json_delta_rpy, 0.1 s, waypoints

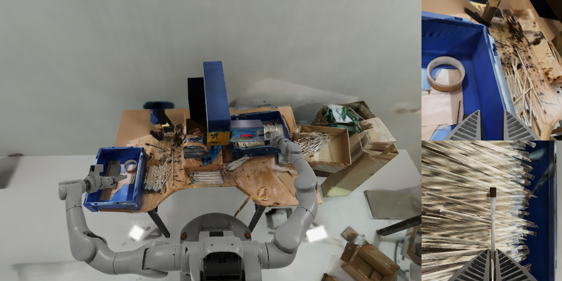R 826 -371 110, 75 12 -65, 65 6 76, 4. L 488 544 179, 53 -43 -73, -22 -90 38, 25. Camera -131 34 1445, 56 -1 -83, -2 -100 0

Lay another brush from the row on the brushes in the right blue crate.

{"right": {"position": {"x": 1.5, "y": 1.4, "z": 3.1}, "rotation": {"roll": 0.3, "pitch": -0.3, "yaw": -0.2}, "grip": 0.00}, "left": {"position": {"x": 0.0, "y": 0.1, "z": -0.1}, "rotation": {"roll": -0.5, "pitch": 0.1, "yaw": 0.5}, "grip": 0.22}}
